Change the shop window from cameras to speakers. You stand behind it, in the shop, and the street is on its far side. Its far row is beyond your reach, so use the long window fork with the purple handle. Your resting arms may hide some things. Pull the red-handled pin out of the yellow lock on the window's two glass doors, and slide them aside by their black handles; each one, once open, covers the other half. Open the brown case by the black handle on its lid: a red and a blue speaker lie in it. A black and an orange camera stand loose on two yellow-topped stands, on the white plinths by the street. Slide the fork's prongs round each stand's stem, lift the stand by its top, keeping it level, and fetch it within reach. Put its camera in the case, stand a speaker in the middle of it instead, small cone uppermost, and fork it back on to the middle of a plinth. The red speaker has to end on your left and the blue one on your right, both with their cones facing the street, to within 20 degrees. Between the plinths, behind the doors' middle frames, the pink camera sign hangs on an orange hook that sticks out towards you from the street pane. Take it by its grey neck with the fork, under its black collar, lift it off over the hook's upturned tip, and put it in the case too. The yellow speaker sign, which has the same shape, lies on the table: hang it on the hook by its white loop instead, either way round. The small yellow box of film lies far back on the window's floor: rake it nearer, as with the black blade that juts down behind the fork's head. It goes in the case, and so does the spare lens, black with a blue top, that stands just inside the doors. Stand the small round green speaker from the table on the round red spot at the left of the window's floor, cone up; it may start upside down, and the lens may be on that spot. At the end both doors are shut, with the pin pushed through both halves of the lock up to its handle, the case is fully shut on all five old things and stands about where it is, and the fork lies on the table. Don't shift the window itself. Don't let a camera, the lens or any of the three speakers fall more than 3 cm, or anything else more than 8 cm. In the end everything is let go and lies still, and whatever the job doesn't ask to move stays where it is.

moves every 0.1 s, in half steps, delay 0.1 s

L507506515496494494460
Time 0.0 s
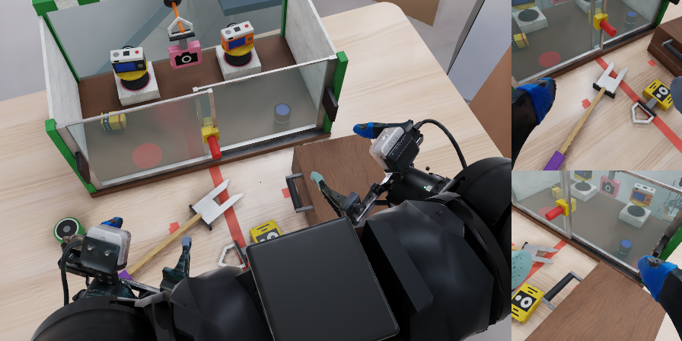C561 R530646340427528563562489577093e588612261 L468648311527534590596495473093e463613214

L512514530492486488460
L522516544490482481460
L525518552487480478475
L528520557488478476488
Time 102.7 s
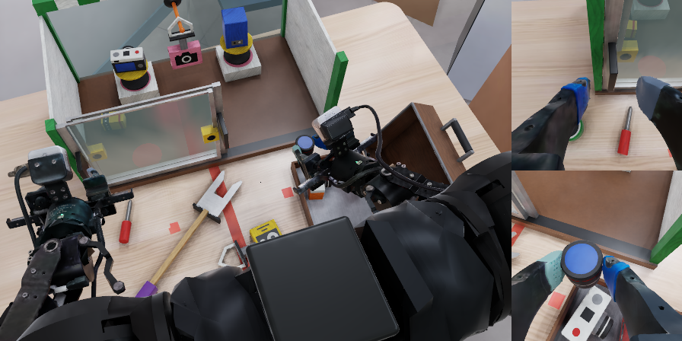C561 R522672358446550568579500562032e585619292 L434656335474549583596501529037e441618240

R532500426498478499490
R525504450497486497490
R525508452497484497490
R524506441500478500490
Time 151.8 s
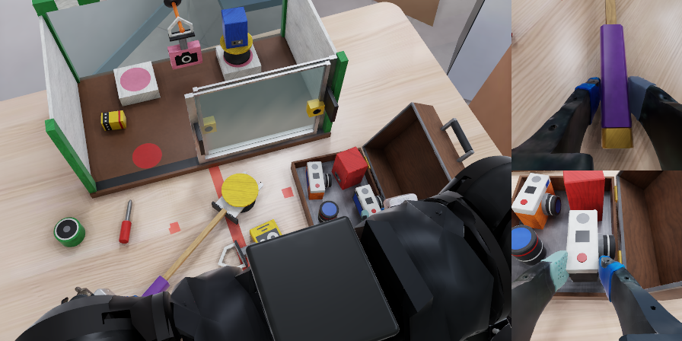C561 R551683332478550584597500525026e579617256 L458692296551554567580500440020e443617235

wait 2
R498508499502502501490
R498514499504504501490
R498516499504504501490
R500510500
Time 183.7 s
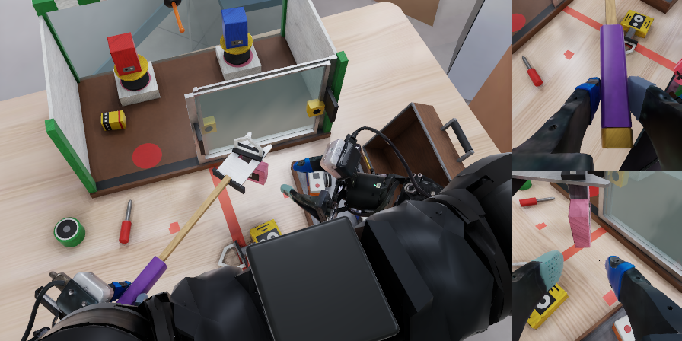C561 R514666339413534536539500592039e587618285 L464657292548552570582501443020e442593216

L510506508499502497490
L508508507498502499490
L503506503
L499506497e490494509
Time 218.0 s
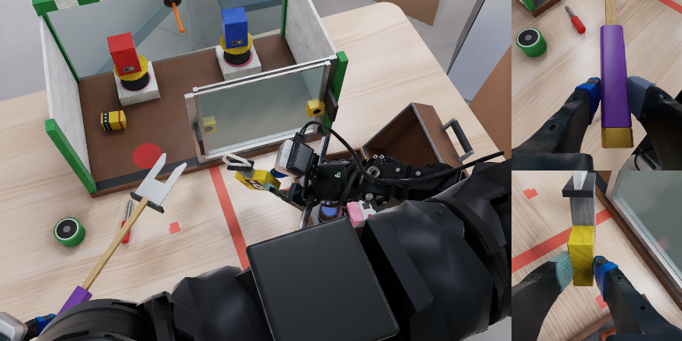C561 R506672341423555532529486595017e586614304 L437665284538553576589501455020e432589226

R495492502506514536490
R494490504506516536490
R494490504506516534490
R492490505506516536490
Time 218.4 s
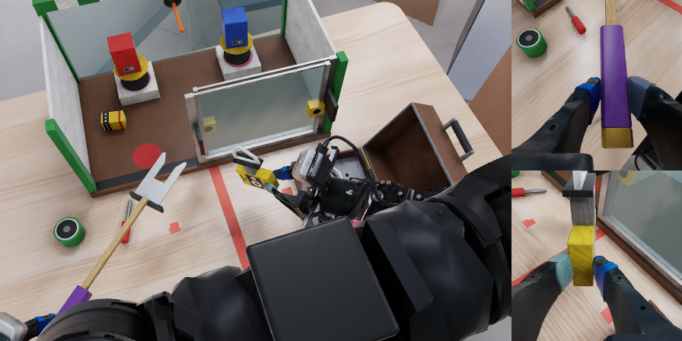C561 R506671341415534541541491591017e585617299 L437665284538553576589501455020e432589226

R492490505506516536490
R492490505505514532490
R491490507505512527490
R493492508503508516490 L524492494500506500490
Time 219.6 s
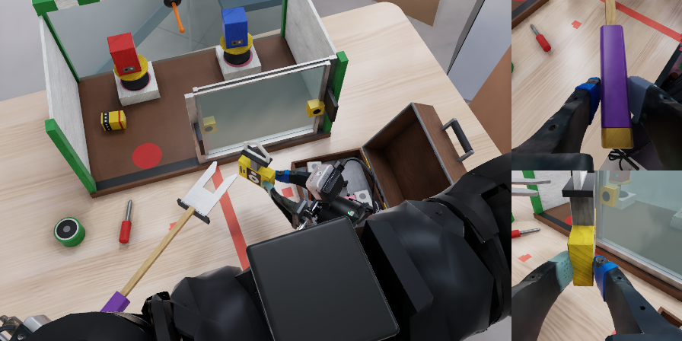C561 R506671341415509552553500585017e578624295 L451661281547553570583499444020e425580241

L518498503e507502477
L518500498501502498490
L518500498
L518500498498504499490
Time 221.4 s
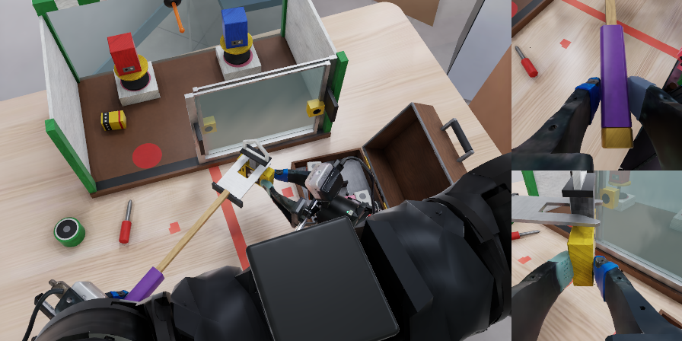C561 R506670342415509553553500585017e578624295 L462662291550554568581501441020e430587229

L513496516
L513496516
L510498512
L506488507
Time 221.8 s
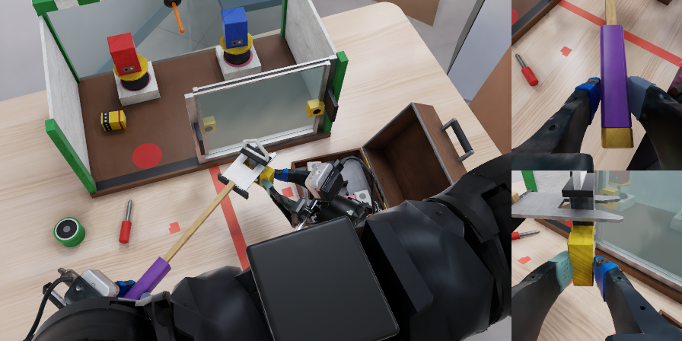C561 R506670342415509553553500585017e578624295 L464662294550554568581501441020e431588229

L504478501
L505484498
L504492500
hold
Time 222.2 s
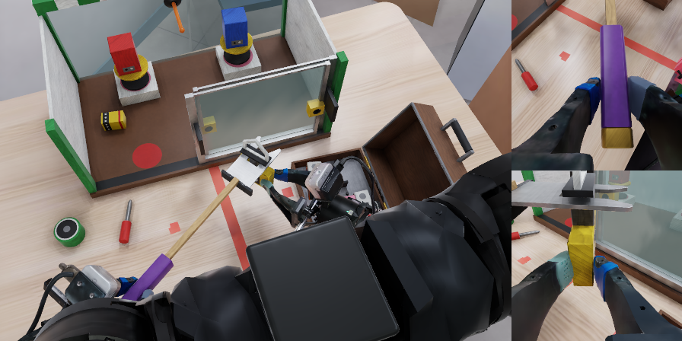C561 R506670342415509553553500585017e578624295 L465659294550553568580500440020e429586230

hold
hold
hold
R501500498500500500516
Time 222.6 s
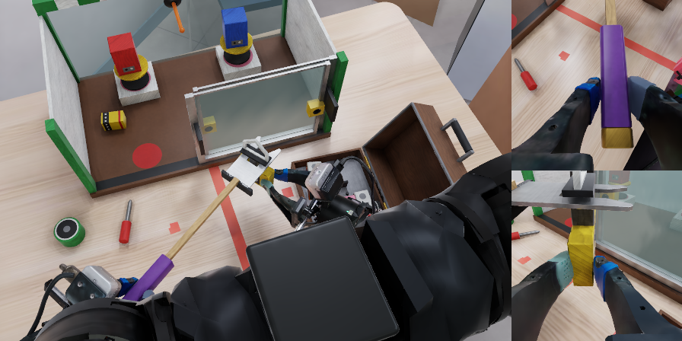C561 R506670342415509553553500585017e578624295 L465659294550553568580500440020e429586230

R501500498501500498516
R500502500501500498511
R502502501
R503504499
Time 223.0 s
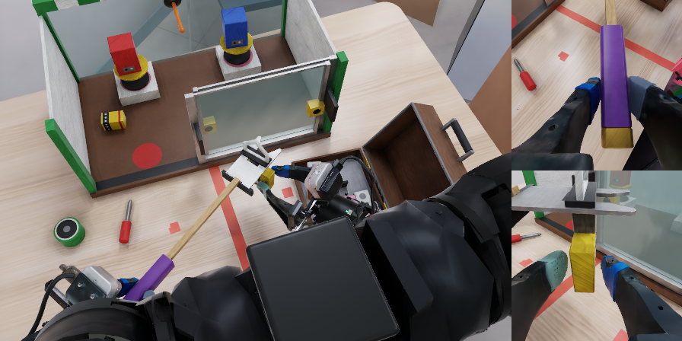C561 R505669342415508552553500585031e578624295 L465659294551553568580500440020e429585231

R503504499
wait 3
R519494488
R538488478
R543484477 L482492480502494501490
R537482486498502499500 L466484460502486501490
R534466496496506499500 L458486446495482502490
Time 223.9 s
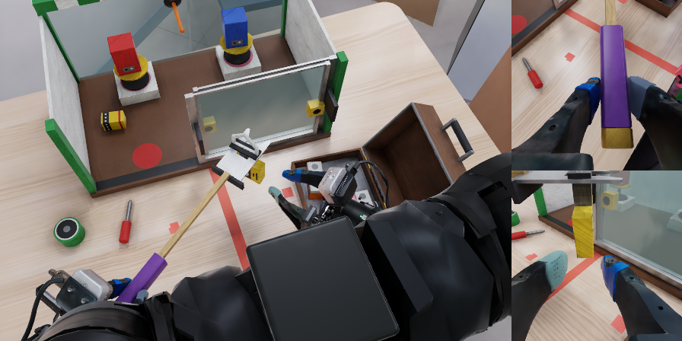C561 R510667338415508552552500585031e583620293 L462656293546550573584501446020e427581236

R535456503497508497500 L458490435490482503490e496466545
R523470500 L470492459496486500490e503482499
R524464505500504496500 L473494492499488502490
R527446512498508495500 L469492503501482503490
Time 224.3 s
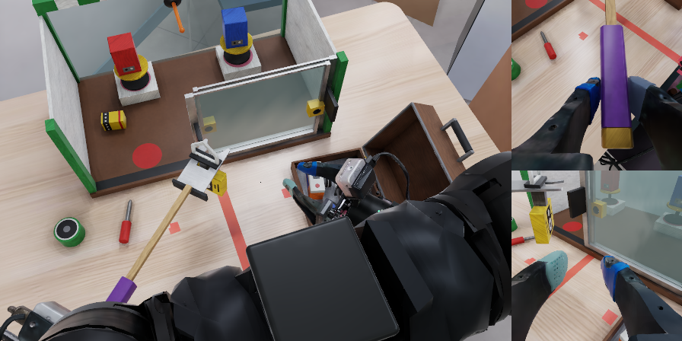C561 R516660339418510556556501583031e590614293 L455654284538553576590499456020e424574249

R530434516498510495500 L465494502499480502490
R529436513496508494500 L475500504499484502490
R529434515496508494500 L479502511501486503490
R530432518498508495500 L480504514500484500490
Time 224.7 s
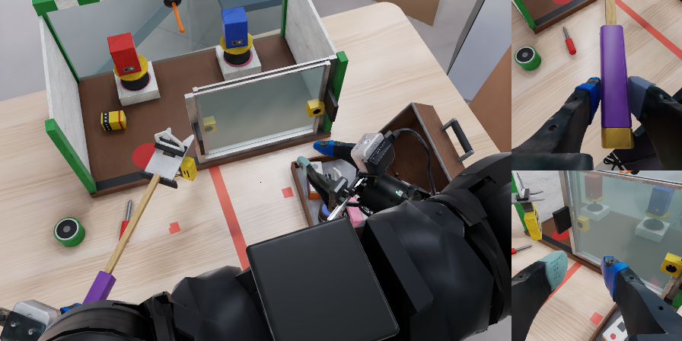C561 R521648343422514562562502578031e597604294 L449653285527553580595500468020e424573250

R519460507 L488502510500490500490
R517460506498504495500 L497502520502492501490
R522446515496510494500 L501504532501490503490
R522434517498508493500 L501502539502488501490
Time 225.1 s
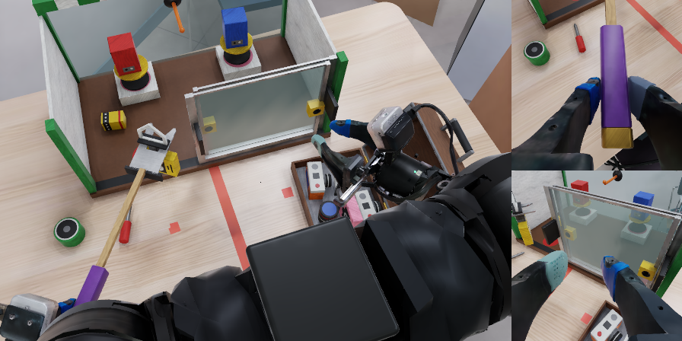C561 R526638346427518566567502574031e600592298 L447655288520554582597500476020e424574247

R517446511500504494500 L509502555502486501490
R514454507500502494500 L520506567502486501490
R511468506500502496500 L520498561506490500490
R504482501 L517496562506490500490
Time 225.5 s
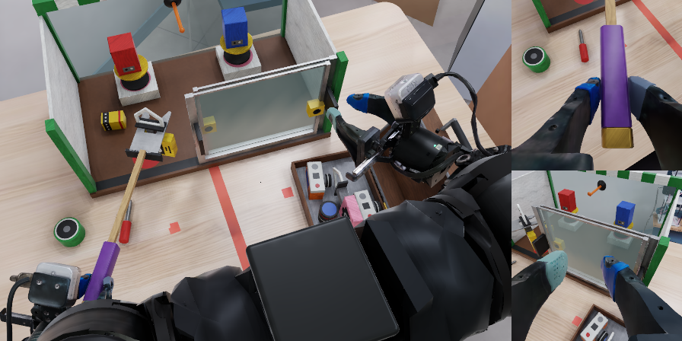C561 R530628349431521570571501570031e601579303 L450657298513555583599500485020e426580239

R500494500 L522502568504490501490
L521494563506490500490
L526494561504494500490
L532502563502494501490
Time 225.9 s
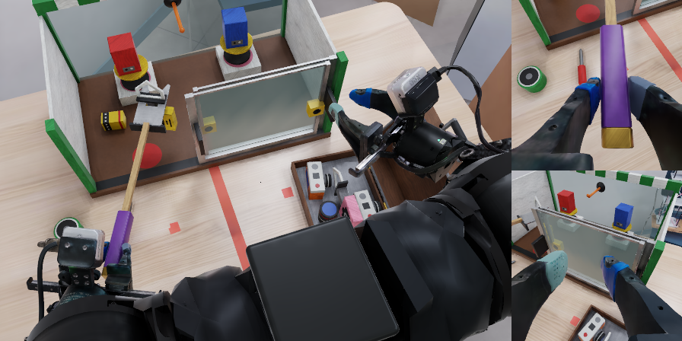C561 R530627349431521569571500570031e600576304 L454657309506554584600501492020e434595227

L528502555504494500490
L530500556504496500490
L534508558499494502490
L529502549
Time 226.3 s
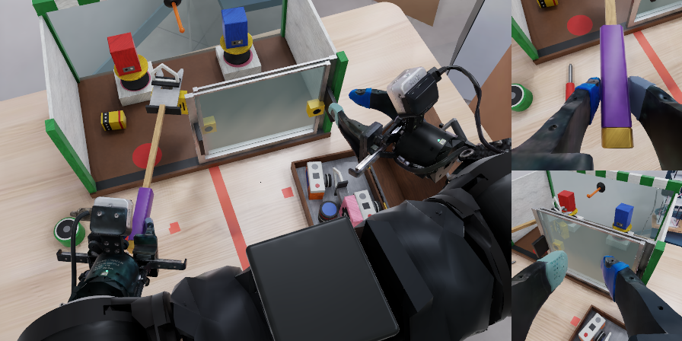C561 R530627349431521569571500570031e600575304 L461659320503554584600501495020e439609230

L526498544
L522504538502498501490
L515502529
L512502524
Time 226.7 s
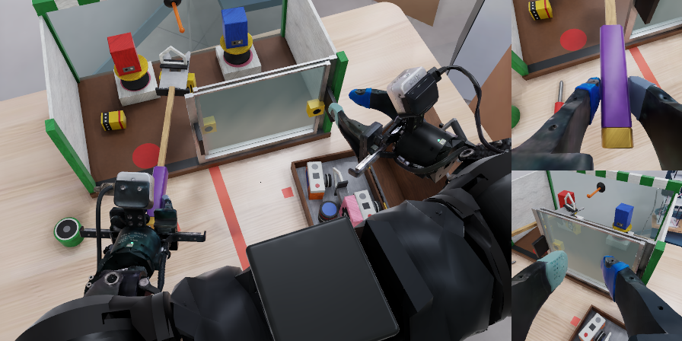C561 R530627349431521569571500570031e600575304 L466659328502553585600500498020e444618235

L510504525
L512500526
L506500517
L505500515499498502490
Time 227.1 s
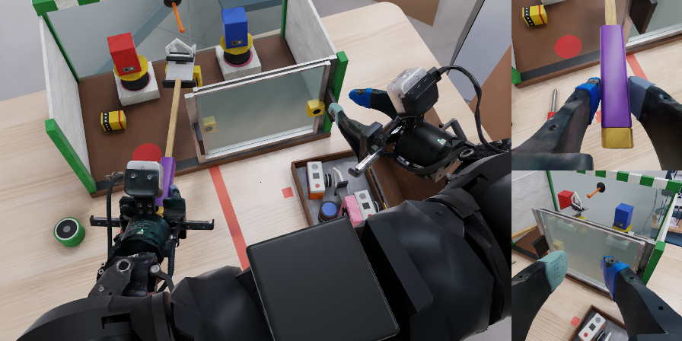C561 R530627349431521569571500570031e600575304 L468659332501552585600500498020e445621239

L503500514
L506498517
L504500517
L506500517
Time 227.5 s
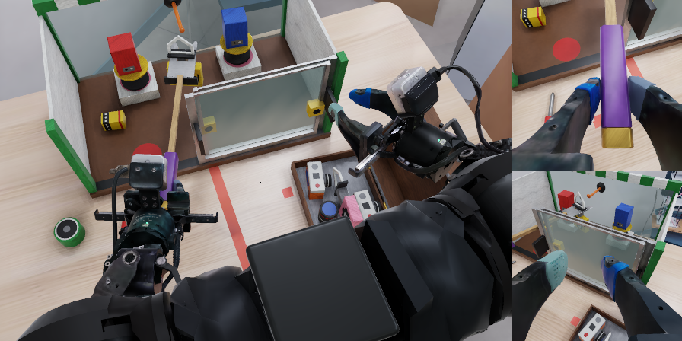C561 R530627349431521569571500570031e600575304 L469659334500553585600500499020e447623241

L503500514
L501498509
Le509506499
Le509506499
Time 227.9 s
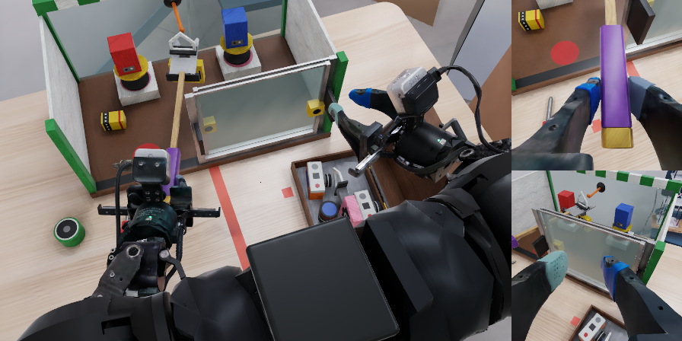C561 R530627349431521569571500570031e600575304 L469659336500553585600501499020e447624243

hold
hold
hold
hold
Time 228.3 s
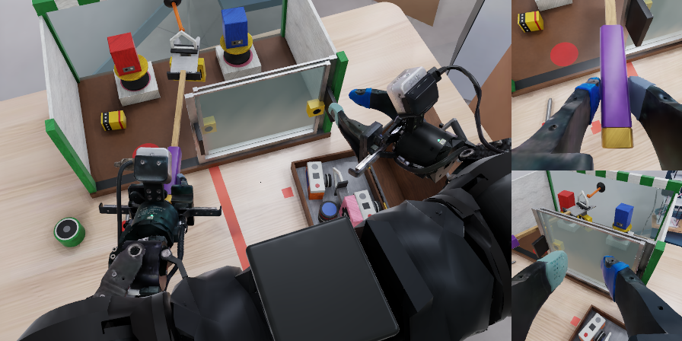C561 R530627349431521569571500570031e600575304 L470659336500553585600501499020e448625243

hold
hold
hold
L500500513
L497500525503502499490
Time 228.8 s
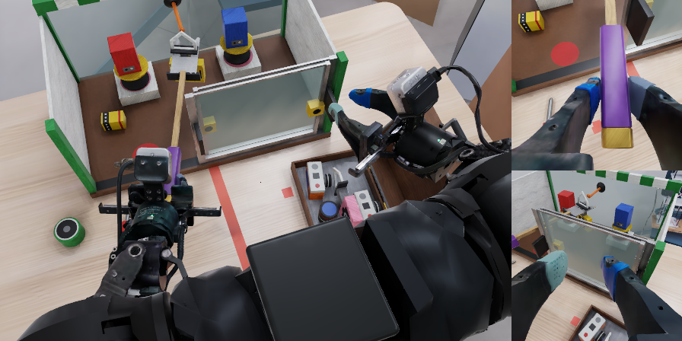C561 R530627349431521569571500570031e600575304 L470660336500553585600501499020e448625243

L490496539
L485494546
L482494549
L482494547
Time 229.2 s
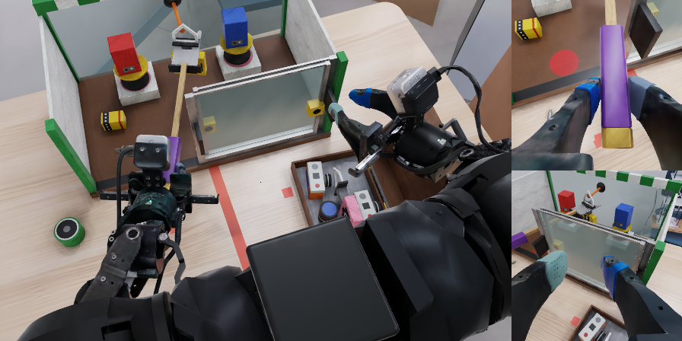C561 R530627349431521569571500570031e600575304 L468661343501553585600501498020e449626248

L485496541
L485500535
L490512522
L494516511
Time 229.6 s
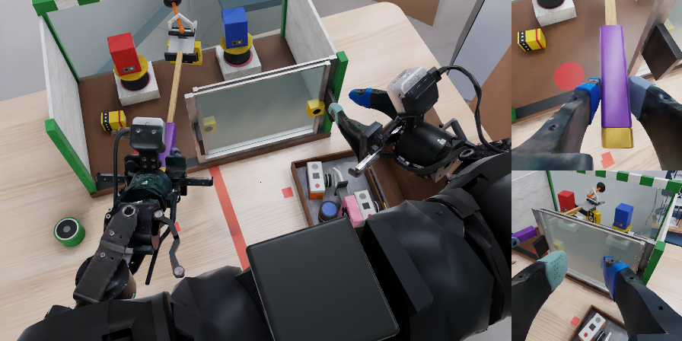C561 R530627349431521569571500570031e600575304 L466662350501553585600502498020e450628253

L499516504
L501508503
L502510501
L502512501
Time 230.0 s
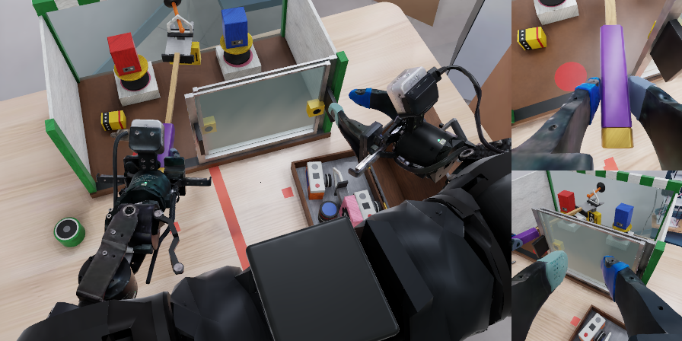C561 R530627349431521569571500570031e600575304 L465664350500552585600501499020e451628254

L502514501
L500516500
L501516498
L501510498
